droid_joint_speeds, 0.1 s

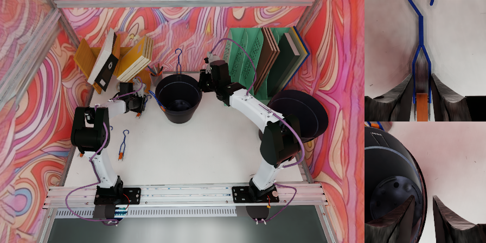R joints 25 103 85 -10 2 14, 482 -81 197, 81 34 -48, 28 -94 -19, 24. L joints -4 114 69 -5 10 11, 469 247 18, 62 -22 -75, -33 -94 1, 23. Camera -111 15 849, 50 0 -86, -1 -100 -1

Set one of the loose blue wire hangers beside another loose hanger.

[-0.05, -0.02, 0.31, -0.34, -0.11, -0.04, 0.62, 0.01, -0.13, 0.13, -0.22, 0.03, 0.01, 1.00]
